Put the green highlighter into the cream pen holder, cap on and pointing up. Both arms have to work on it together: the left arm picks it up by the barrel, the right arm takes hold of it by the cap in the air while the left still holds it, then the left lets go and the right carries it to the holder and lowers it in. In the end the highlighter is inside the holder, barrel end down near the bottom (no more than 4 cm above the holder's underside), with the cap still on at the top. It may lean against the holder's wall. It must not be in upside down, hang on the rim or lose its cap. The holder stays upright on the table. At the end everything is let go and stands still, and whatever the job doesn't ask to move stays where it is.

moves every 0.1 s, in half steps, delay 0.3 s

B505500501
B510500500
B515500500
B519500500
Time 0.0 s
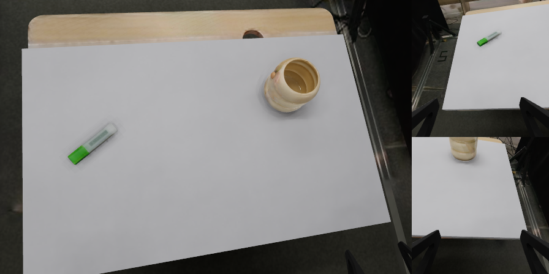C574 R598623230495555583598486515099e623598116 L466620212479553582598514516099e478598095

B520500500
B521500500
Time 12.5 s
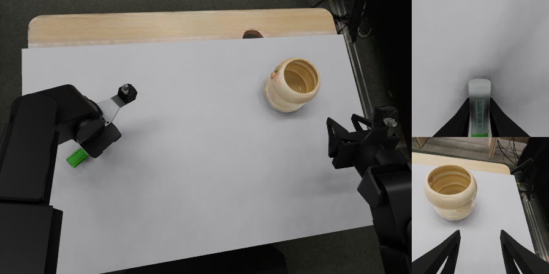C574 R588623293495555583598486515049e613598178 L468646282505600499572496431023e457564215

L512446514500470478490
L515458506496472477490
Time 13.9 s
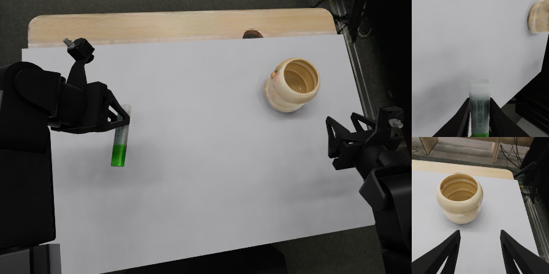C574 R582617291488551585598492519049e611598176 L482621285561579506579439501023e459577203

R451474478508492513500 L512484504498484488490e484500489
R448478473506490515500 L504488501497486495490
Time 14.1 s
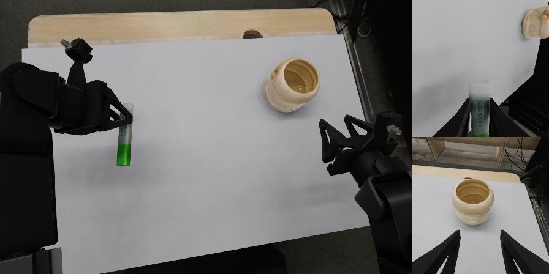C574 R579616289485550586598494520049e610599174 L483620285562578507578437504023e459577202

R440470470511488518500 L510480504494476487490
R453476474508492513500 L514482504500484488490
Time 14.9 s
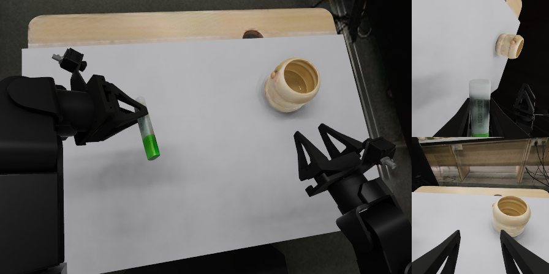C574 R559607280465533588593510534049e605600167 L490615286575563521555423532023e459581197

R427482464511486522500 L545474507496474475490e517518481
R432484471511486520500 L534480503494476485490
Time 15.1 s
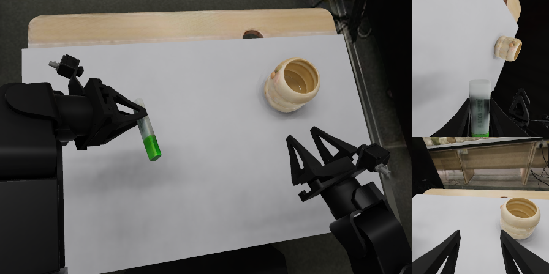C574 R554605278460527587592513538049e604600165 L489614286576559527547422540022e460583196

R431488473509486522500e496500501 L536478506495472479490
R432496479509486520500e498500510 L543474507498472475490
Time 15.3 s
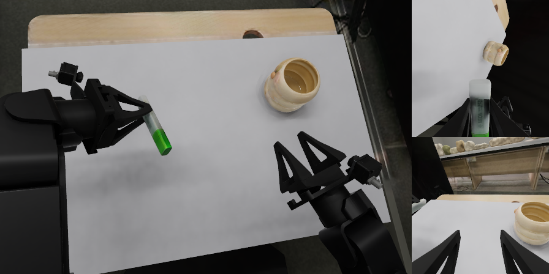C574 R547603275454519586588518543049e602600163 L494613287578553533535419547022e461584194

R436506482508484515500 L541476507498472475490
R465510492500492510500 L526478504500484486490e526512488
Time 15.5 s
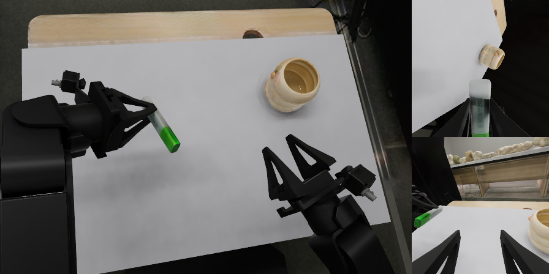C574 R541599273448510585584524548049e601600163 L496612287578549540524419554022e465587192

R468504507503492509500 L522480503500486488490e522508489
R462496512506492513500 L515486505498484489490
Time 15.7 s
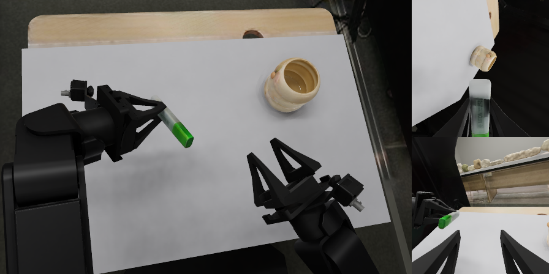C574 R536598271444504583581526553049e601601164 L499611288577545545514419557022e469589191

R461500516504492511500 L522484503498484486490
R470504509503494509500e503498533 L526488502500490490490
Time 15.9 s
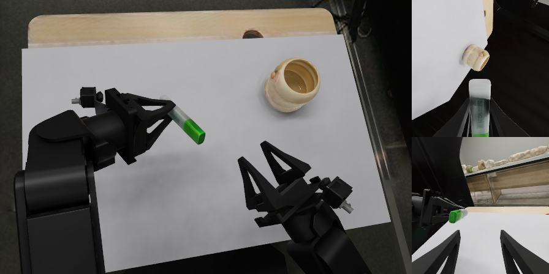C574 R532599270441500581578528556049e600601165 L502610288576541550505419559022e473591189

R485506506e513496522 L522484503502490490490
R492508499 L514486504499488492490
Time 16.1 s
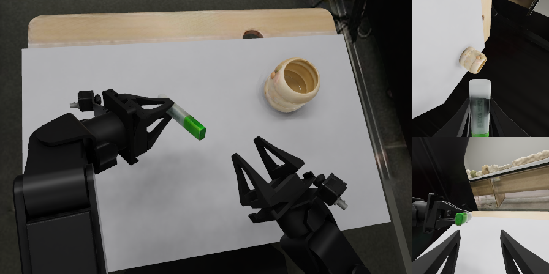C574 R529598272439496579575529559049e599601168 L504609288575538553498420560023e476592188

R502508500 L518488501499490492490
R502506502 L520486503499490492490e513504492
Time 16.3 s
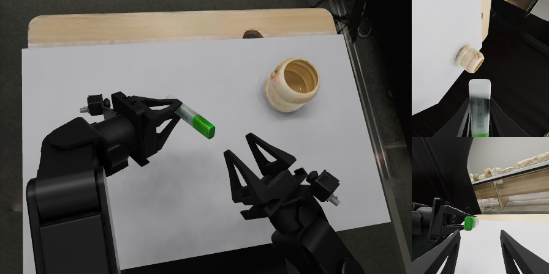C574 R526598272438493578573531560049e599601170 L505609289575537556494421561023e479592188

R502506502 L518488503499490492490e509504491
R502506502 L514494500501492496490
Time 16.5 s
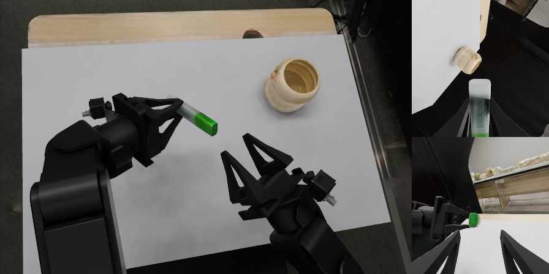C574 R526598272438494579574531560049e600601171 L507608289574535558489422561023e481593187

L512492500501494496490
Re511498510 L512490500
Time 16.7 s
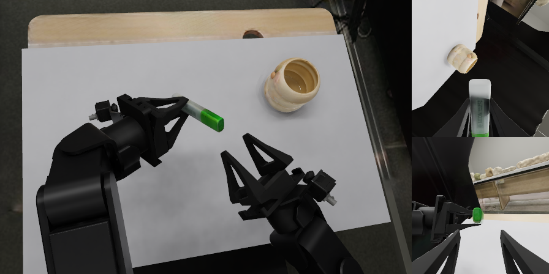C574 R526598272438494579574531560049e600601171 L508608289573533560484423561023e483593186

Re511498508 L502488502
L498490502
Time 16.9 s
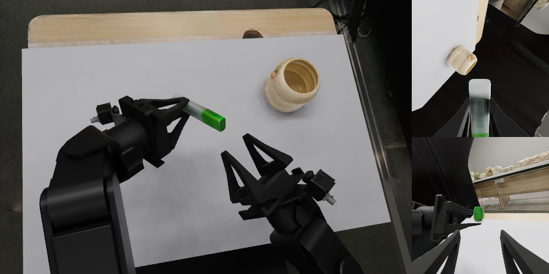C574 R526599272438494579574531560049e600600171 L510608289572533562482424562023e484594186

L498490502
L498492502
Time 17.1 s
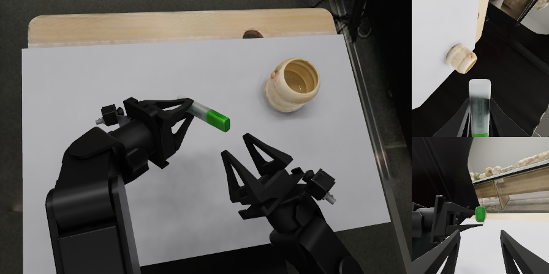C574 R526599272439494579574531560049e601600171 L510608289572532562482424562023e485594186

L500494502
hold
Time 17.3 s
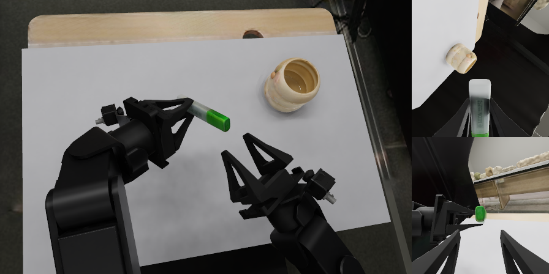C574 R526599272438494578574531560049e601600172 L510608289572532562481423561023e485594186

L502496500
hold
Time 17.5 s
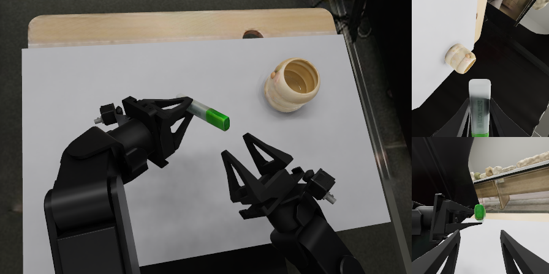C574 R526599272438494578574531560049e601600172 L510607289571532562481423561023e485594186

hold
hold
hold
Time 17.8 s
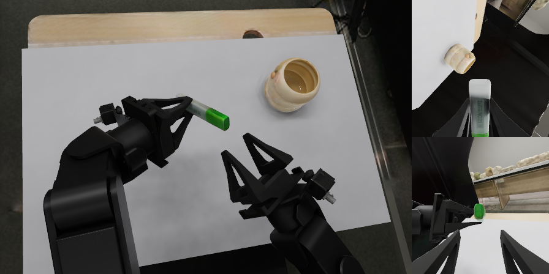C574 R526599272438494578574531560049e601600172 L510607289571532563481423561023e485594186

hold
R487494516
R475490530
R477488527
R477490519
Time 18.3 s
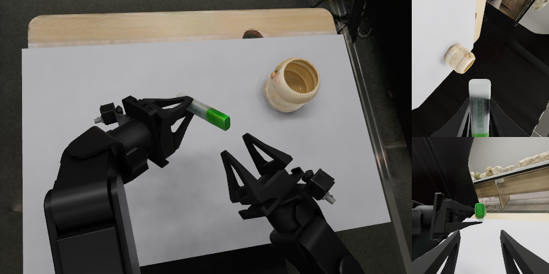C574 R526599273438495579574531560049e601600173 L510607289571532562481423561023e485594186

R481500517
R479502519
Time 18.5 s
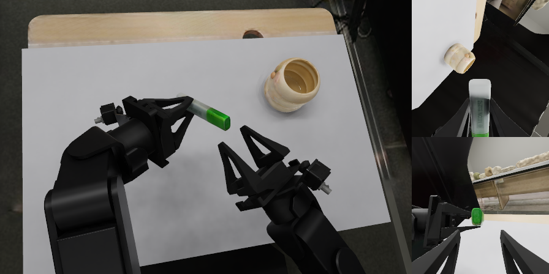C574 R525597276439494579574530560049e600600175 L510607289571532562481423561023e485594186

R481494519e497494530
R484496514e502494527
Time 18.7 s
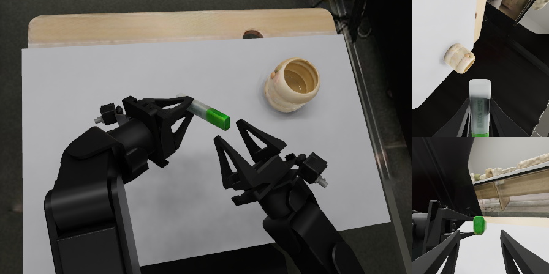C574 R523598278438494579574531560049e598600178 L510607289571532562481423561023e485594186

R487498508
R496500512
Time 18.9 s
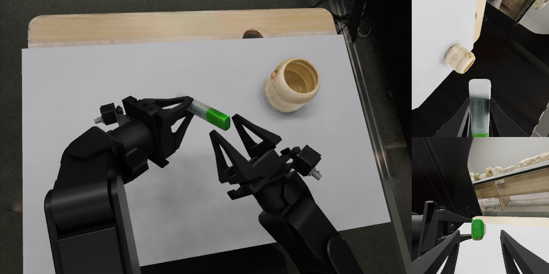C574 R521597280439494579574531560049e597600180 L510607289571532562481423561023e485594186

R496500514
R492498513
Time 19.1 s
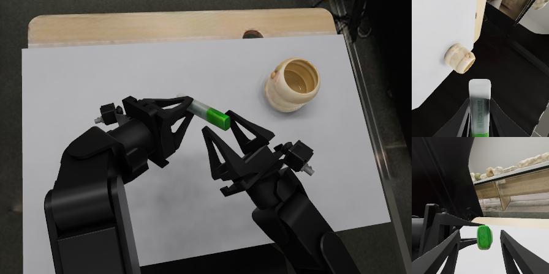C574 R519596281438494578573531560049e597600182 L510607289571532562481423561023e485594186

R495498507
R496498501e505496509
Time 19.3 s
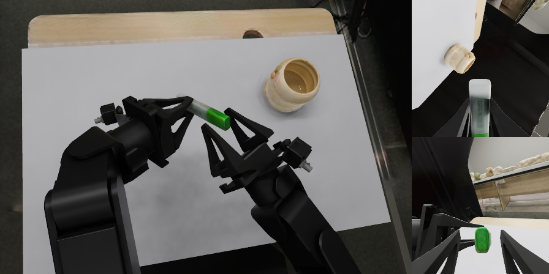C574 R518597282438494578574531560049e596599184 L510607289571532562481423561023e485594186

Re505498505
R496496499
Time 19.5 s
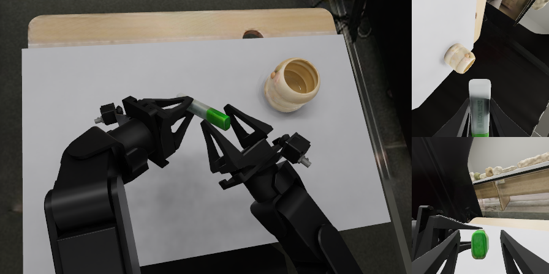C574 R518597283438494578574530560049e596599185 L510607289571532562481423561023e485594186

R506498503
R506500503
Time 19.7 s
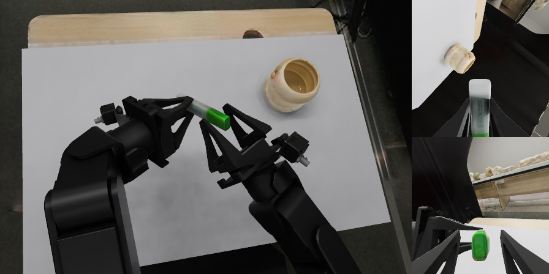C574 R517597283438494578573531560049e596599185 L510607289571532562481423561023e485594186

R504500503
R502498500
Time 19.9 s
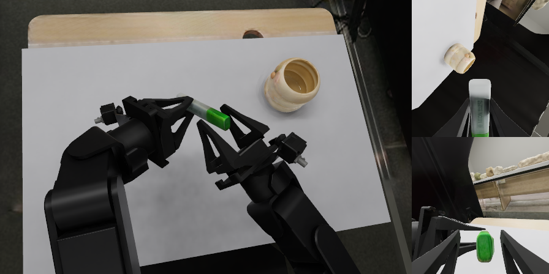C574 R517596283438494578573531560049e596599186 L510607289571532562481423561023e485594186

hold
hold
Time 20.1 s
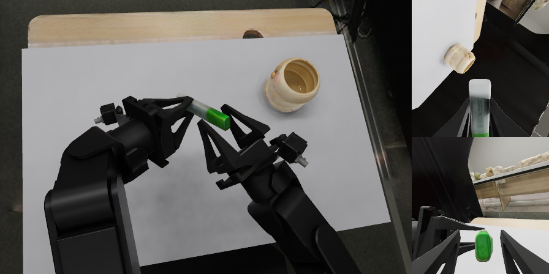C574 R517597283438494578574531560049e596599186 L510607289571532562481423561023e485594186

R500498500500500500460
R500498500500500500460
R500498500500500500465
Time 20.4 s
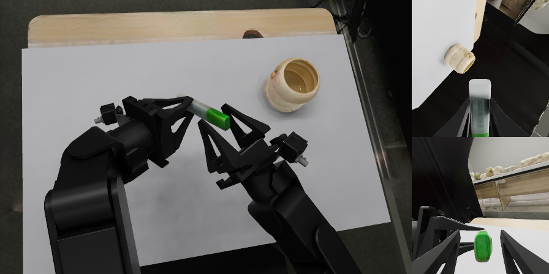C574 R517597283438494578574531560049e596599186 L510607289571532562481423561023e485594186

R498498498500500500485
R498498498500500500485
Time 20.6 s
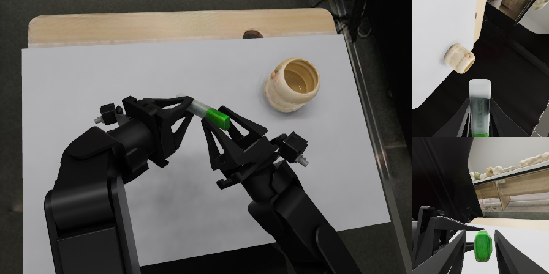C574 R518597283438494579574531560025e596599186 L510607289571532562481423561023e485594186

R498496498500500500485
hold
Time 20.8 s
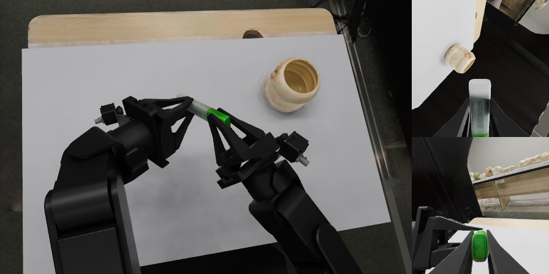C574 R518597283439494579574531560015e596599186 L510607289571532562481423561023e485594185

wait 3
L500500500500500500534
L500500500500500500534
L500500500500500500528
L500498500500500500508
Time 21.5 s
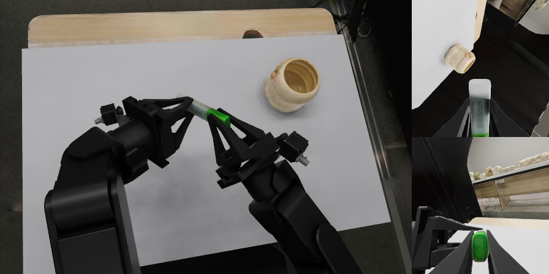C574 R518597283439495579574531560015e596599186 L510607289571532562481423561027e485594185

hold
hold
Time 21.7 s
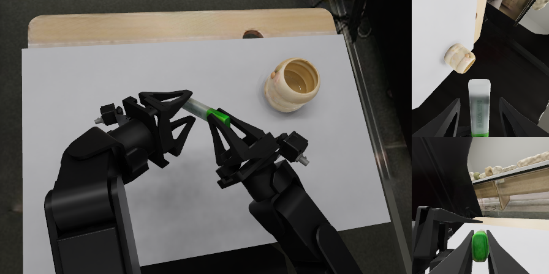C574 R518597283439495579574531560015e596599186 L510607289571532562481423561055e485594185

hold
R519492517499498496490 L489494490
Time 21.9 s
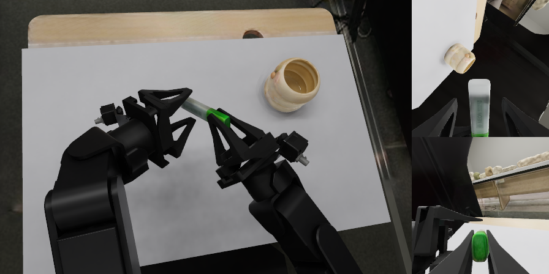C574 R518597283439495579574531560015e597599186 L510607289571532563481423561055e485594185

R541488533495498491490 L477488480
R563478549492500485490 L462484474
R572470556491500478490 L446486471
R556468543495498483490 L447488475e457502477
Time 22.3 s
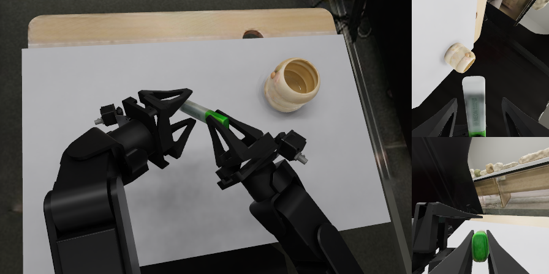C574 R519598284436500577573531561015e599598187 L510606288572531562480423561055e485594184

R554472543493498483490 L449486476e455500477
R560482544486498475490 L444488469
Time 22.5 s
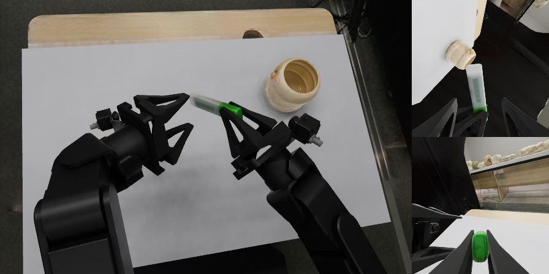C574 R526598289436510576575527560015e603597191 L506605285572531562481424561055e482595182

R549478538493500483490 L459490477
R550472540495500483490 L455490479
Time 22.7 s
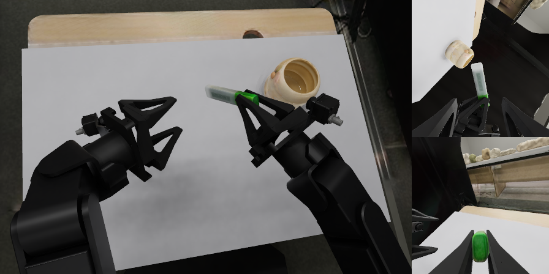C574 R530597292436518574576525560015e607595194 L502603283572531562480424561055e479595180

R554488539484496475490 L446486473
R545482536494498485490 L448492482
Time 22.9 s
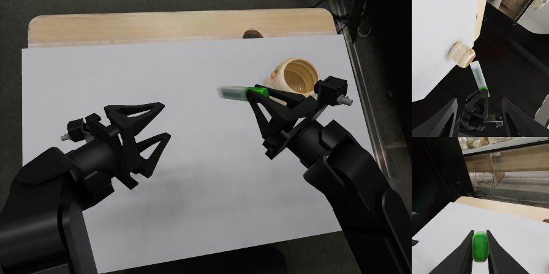C574 R535596295437525573577522559015e609594197 L499603281572531562480423561055e476595179

R548482540495500483490 L469496493
R553504535482496475490 L496498497
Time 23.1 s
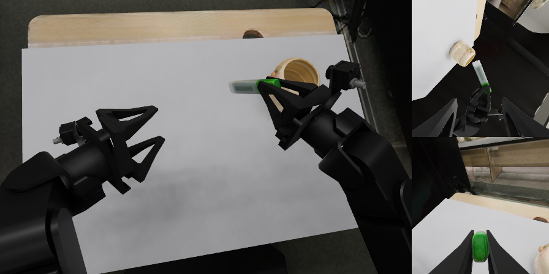C574 R540596298438537569578519560015e613591202 L495601278573531561480423561055e473595177

R567500549481496469490
R576496557481500469490
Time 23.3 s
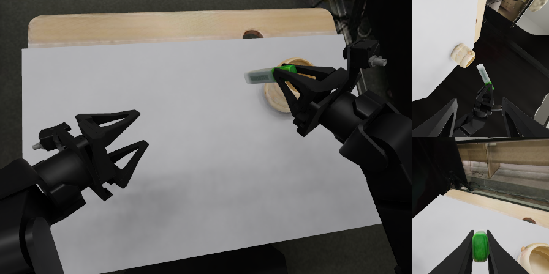C574 R544594302440541568579515560015e616588206 L491601277571532563481423561055e471595176

R569502550482498471490
R556514539482498475490
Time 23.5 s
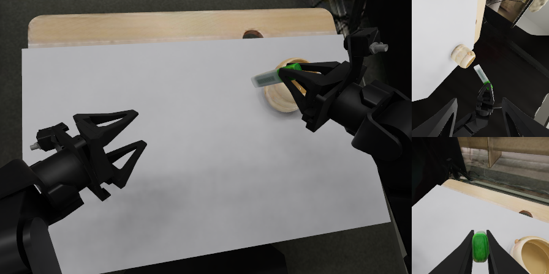C574 R550594305444553563579511561015e619584211 L491601277571532563481423561055e471595175

R550514532485500481490
R540514527490500486490
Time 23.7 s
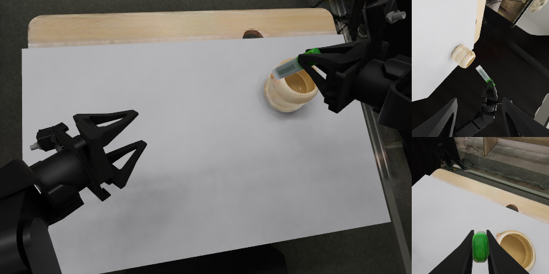C574 R555593310449562559578506562015e622579216 L491601277571532563481423561055e471595175

R535516524493502491490
R533518520493502493490
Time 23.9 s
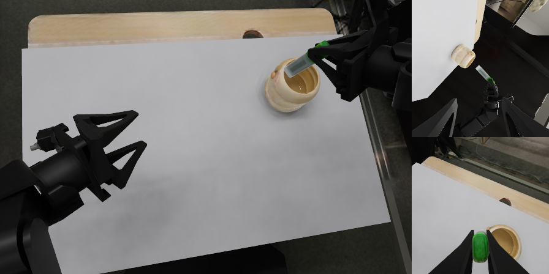C574 R559594312452567556578504562015e623577219 L491601277571532563481423561055e471595175

R530514517493502493490
R526510516495502495490
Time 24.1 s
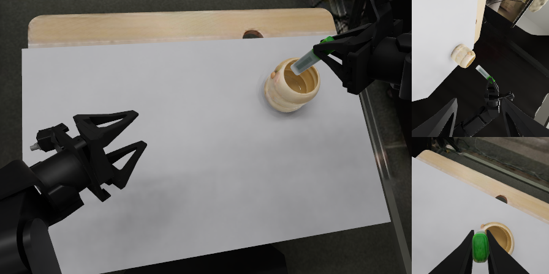C574 R562594314454570554578502563015e624574222 L491601277571532563481423561055e471595175

R522506516497502495490
R522510512495502495490
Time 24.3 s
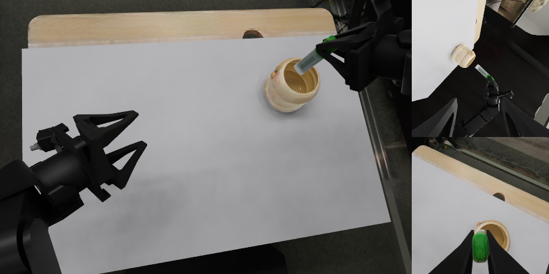C574 R564596315456573553578501563015e624573223 L491601277571532563481423561055e471595175

R522508512495502495490
R524508514497502495490
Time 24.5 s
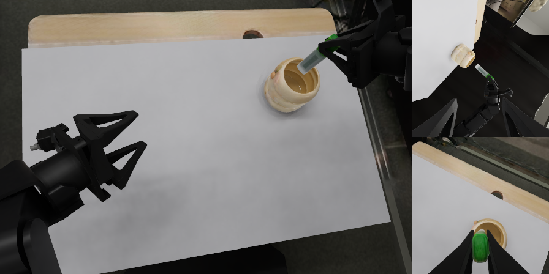C574 R565596316457574552578501563015e624572224 L491601277571532563481423561055e471595175

R518504511
R515504508
